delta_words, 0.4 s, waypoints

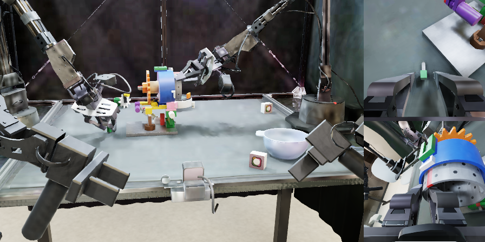R -6 198 1067, -77 32 -56, -18 72 67, 3. L -229 349 1042, 29 77 57, 88 1 -47, 29. Camera 369, 0 30 95, 100 0 0

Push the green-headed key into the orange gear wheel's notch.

R right 0 tipaway 0 close 3 L right 1 up 1 away 3 ccw 1 close 1
